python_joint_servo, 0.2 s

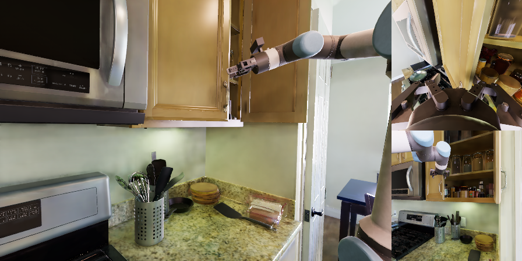R joints -226 -97 82 -83 -20 -81, 566 -59 686, 71 62 -34, 66 -75 0, 85. Camera 135 583 494, 68 -73 -4, -73 -68 2
arm.servo_j([-3.939, -1.698, 1.431, -1.454, -0.356, -1.408])
arm.gripper.move(0.085)

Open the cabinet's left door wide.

arm.servo_j([-3.957, -1.773, 1.488, -1.428, -0.356, -1.416])
